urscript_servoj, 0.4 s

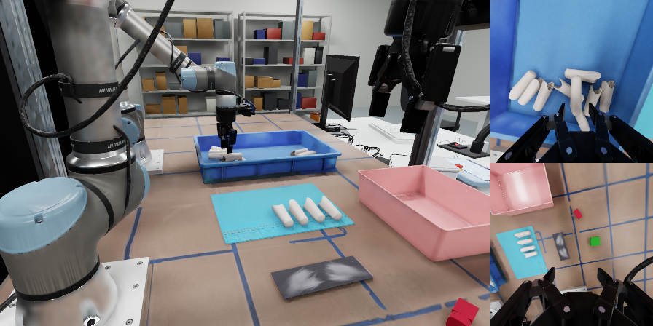R joints 65 -89 86 -83 -91 -13, 496 -461 350, -7 1 -100, -21 -98 0, 87. L joints -88 -86 -134 -49 90 -13, 375 255 80, 0 0 -100, 25 -97 0, 53. Camera 213 -791 448, 20 90 -37, 98 -22 1
servoj([1.1366, -1.5530, 1.4958, -1.4562, -1.5835, -0.2275]) # right
rq_move(1) # right
servoj([-1.5383, -1.5031, -2.3415, -0.8590, 1.5765, -0.2204]) # left
rq_move(102) # left

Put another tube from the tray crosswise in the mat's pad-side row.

servoj([-1.5382, -1.5837, -2.3835, -0.7383, 1.5766, -0.2205]) # left
rq_move(114) # left
